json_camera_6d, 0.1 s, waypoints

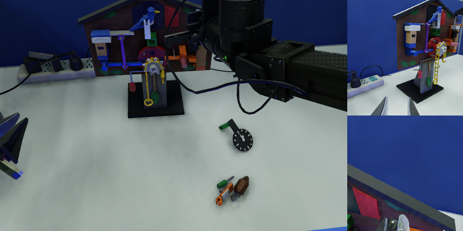R 44 -193 612, -33 -56 76, 94 -27 21, 9. L -284 11 576, 53 -71 46, 85 39 -36, 19. Camera 618, 0 -68 -73
{"right": {"position": [0.044, -0.193, 0.612], "rotation": [-0.087, -0.786, -0.612, 0.939, -0.269, 0.212], "gripper": 0.009}, "left": {"position": [-0.284, 0.011, 0.576], "rotation": [-0.071, -0.582, -0.810, 0.847, 0.394, -0.358], "gripper": 0.019}}

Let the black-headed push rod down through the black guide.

{"right": {"position": [0.044, -0.188, 0.617], "rotation": [-0.090, -0.790, -0.607, 0.939, -0.271, 0.214], "gripper": 0.006}, "left": {"position": [-0.284, 0.011, 0.576], "rotation": [-0.068, -0.580, -0.812, 0.849, 0.394, -0.353], "gripper": 0.018}}
